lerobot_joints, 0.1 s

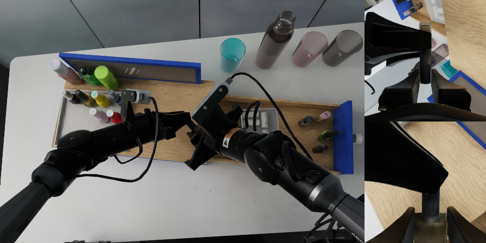R joints 43 97 -61 21 22 -22, 309 4 182, 35 51 -79, 73 -67 -10, 31. L joints -15 101 -46 77 -47 -103, 335 36 207, 34 -85 -41, 35 52 -78, 16. Camera 196 -1 780, 22 6 -97, -4 -100 -7
{"right_j1.pos": 42.6, "right_j2.pos": 97.1, "right_j3.pos": -60.8, "right_j4.pos": 20.9, "right_j5.pos": 22.1, "right_j6.pos": -21.8, "right_grip.pos": 31, "left_j1.pos": -14.5, "left_j2.pos": 100.5, "left_j3.pos": -46.1, "left_j4.pos": 76.5, "left_j5.pos": -47.4, "left_j6.pos": -102.8, "left_grip.pos": 16}

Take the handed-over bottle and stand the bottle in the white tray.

{"right_j1.pos": 42.6, "right_j2.pos": 97.1, "right_j3.pos": -60.8, "right_j4.pos": 20.9, "right_j5.pos": 22.1, "right_j6.pos": -21.8, "right_grip.pos": 29, "left_j1.pos": -14.5, "left_j2.pos": 100.5, "left_j3.pos": -46.1, "left_j4.pos": 76.5, "left_j5.pos": -47.4, "left_j6.pos": -102.8, "left_grip.pos": 9}
